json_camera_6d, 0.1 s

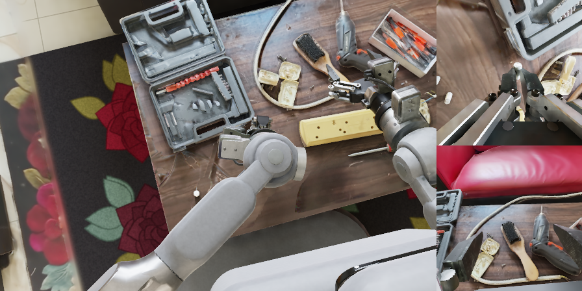R 266 -178 1116, -28 -67 69, 94 -35 5, 88. L 84 -37 1225, -3 -21 98, 10 -97 -21, 8. Camera 1274, 0 -14 -99
{"right": {"position": [0.266, -0.178, 1.116], "rotation": [-0.207, -0.660, -0.722, 0.936, -0.348, 0.050], "gripper": 0.088}, "left": {"position": [0.084, -0.037, 1.225], "rotation": [-0.995, -0.090, -0.051, 0.099, -0.973, -0.206], "gripper": 0.008}}

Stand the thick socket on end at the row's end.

{"right": {"position": [0.266, -0.178, 1.116], "rotation": [-0.207, -0.660, -0.722, 0.936, -0.348, 0.050], "gripper": 0.088}, "left": {"position": [0.075, -0.017, 1.221], "rotation": [-0.965, -0.217, -0.145, 0.249, -0.934, -0.257], "gripper": 0.000}}
